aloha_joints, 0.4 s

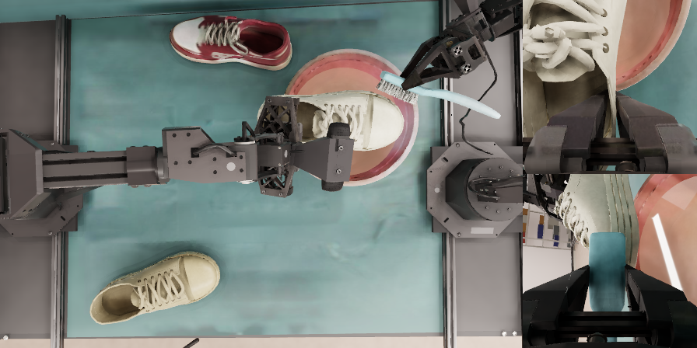R joints -80 -3 39 65 96 -56, 181 -251 214, -50 82 -29, 38 -10 -92, 31. L joints 4 21 -16 14 63 6, 86 -67 187, 23 -36 -90, -96 5 -27, 3. Camera 4 -9 854, 3 0 -100, 0 -100 0
[0.061, 0.368, -0.286, 0.252, 1.099, 0.098, 0.04, -1.397, -0.060, 0.680, 1.131, 1.681, -0.985, 0.44]

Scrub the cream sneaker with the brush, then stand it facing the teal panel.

[0.061, 0.368, -0.287, 0.251, 1.098, 0.101, 0.00, -1.371, -0.029, 0.641, 1.135, 1.679, -0.949, 0.00]
